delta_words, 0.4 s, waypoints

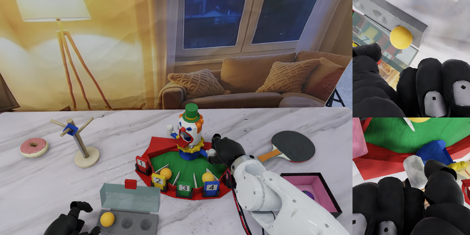R 113 602 453, -57 76 30, -46 1 -89, 27, tips -56 -110 191, -44 -147 200, -50 -116 104, -25 -109 113, -14 -106 107. L -239 629 246, 75 45 49, -57 6 82, 48, tips -30 108 212, -16 160 215, -23 116 122, -2 109 119, 11 106 111. Camera 695, -1 69 72, 100 1 0

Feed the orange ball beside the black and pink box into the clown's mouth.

R right 0 tipaway 0 close 1t500500500 L right 33 down 40 away 19 cw 1 open 3t501501500i500500500
